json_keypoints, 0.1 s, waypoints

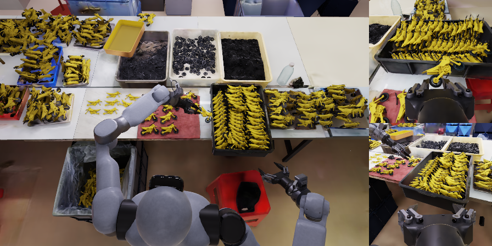R 300 -451 206, 74 32 -59, 39 -92 -1, 90. L 656 -112 128, 11 -74 -67, -99 -13 -1, 33. Camera -85 -47 1274, 49 1 -87, 5 -100 1
{"right": {"points": [210.9, -488.9, 277.1, 278.4, -400.1, 206.6, 320.9, -501.3, 205.3]}, "left": {"points": [642.8, -23.4, 208.3, 629.3, -115.5, 128.0, 682.0, -108.4, 128.7]}}

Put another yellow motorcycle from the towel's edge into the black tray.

{"left": {"points": [583.3, -155.6, 201.5, 567.4, -253.3, 131.1, 605.5, -252.0, 131.1]}}
